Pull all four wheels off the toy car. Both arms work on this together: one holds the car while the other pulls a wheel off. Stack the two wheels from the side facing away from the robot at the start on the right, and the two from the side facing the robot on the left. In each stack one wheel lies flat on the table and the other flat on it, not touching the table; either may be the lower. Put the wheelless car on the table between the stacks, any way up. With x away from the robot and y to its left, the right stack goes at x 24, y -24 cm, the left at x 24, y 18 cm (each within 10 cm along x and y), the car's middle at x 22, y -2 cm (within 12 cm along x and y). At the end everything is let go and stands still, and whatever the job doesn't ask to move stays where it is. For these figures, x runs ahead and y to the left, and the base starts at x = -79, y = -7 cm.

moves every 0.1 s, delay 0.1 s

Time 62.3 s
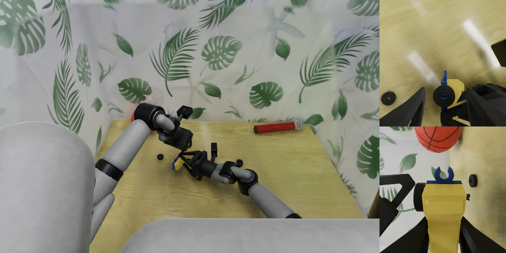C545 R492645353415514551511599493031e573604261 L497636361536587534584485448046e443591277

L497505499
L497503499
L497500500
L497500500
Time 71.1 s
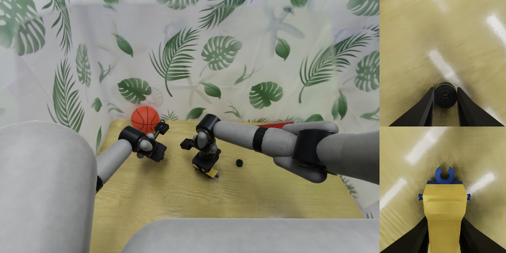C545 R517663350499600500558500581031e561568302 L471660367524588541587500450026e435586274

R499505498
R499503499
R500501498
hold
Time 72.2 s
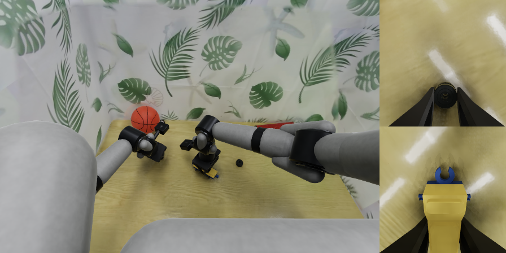C545 R517664350500600501558500582031e560568302 L471660367524588541587500450026e435586274

R500497500500500500530 L500497500500500500522
R499490500500500500525 L500491500500500500518
R500483500500501500506 L500484500
R500469500 L501471501
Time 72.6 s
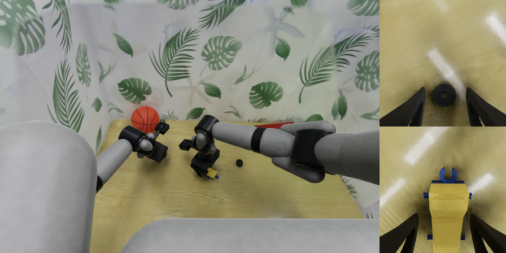C545 R515663349499600500557500582059e561568302 L472659367524588541586500449046e435586274

R505459503 L498462501
R505457506 L496459504
R504462505e510479506 L496462503
R504478502e505484504 L497478501
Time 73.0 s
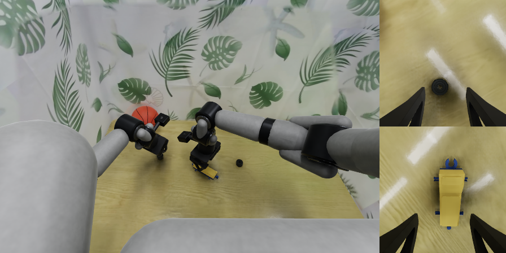C545 R515650348498600500558501582059e566565303 L473647366525588540586499449046e432584274

R504489505 L497491501
R503496503 L497496501
R503497502 L497497500
R503498501 L497497500
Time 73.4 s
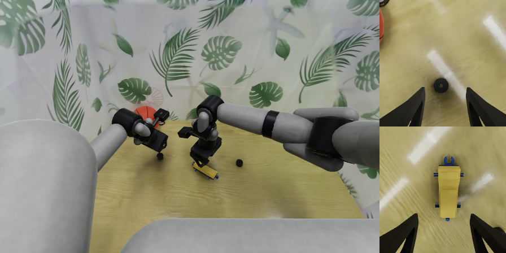C545 R515646349499600500558501582059e567562304 L473643367525588541586499449046e431583274

R503498501 L498497500
R502498501 L498497501
R501497501 L499497501
R500498500 L499498500
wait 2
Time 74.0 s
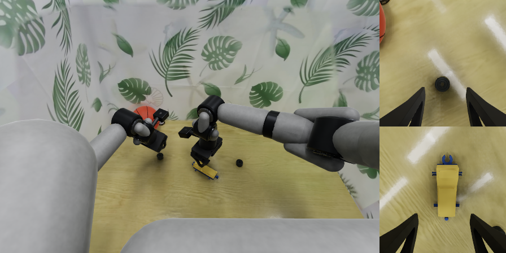C545 R516646349499600500558500581059e567562304 L472643367524588541586499450046e431583274

R500498500 L500498501
L500498500
hold
hold
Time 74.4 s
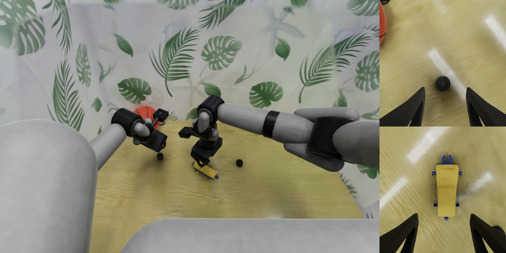C545 R516646349499600500558500582059e567562304 L472643367524588541586499450046e431583274

L500498501
L501498500
hold
hold
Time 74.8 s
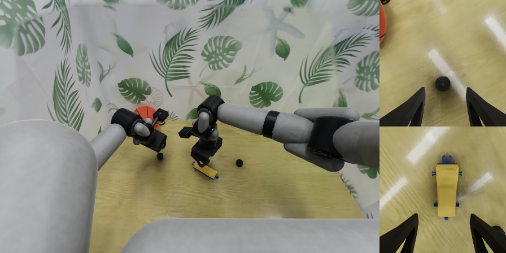C545 R516646349499600500558500582059e567562304 L472643367524588541586500450046e431583274

L501498501
L500498501
hold
hold
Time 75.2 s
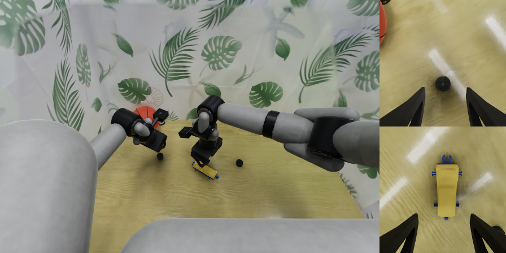C545 R516646349499600500558500582059e567562304 L472643367524588541586500450046e431583274

done
